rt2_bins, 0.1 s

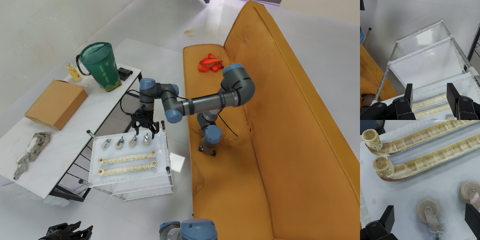R 360 -139 379, -7 55 -83, 100 9 -2, 87. L 360 314 505, 3 -34 -94, 100 7 0, 45. Camera 36 181 1231, 18 -49 -85, -94 -34 0

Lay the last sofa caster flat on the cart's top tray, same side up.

0 116 120 152 128 128 128 1 128 128 128 128 128 128 126
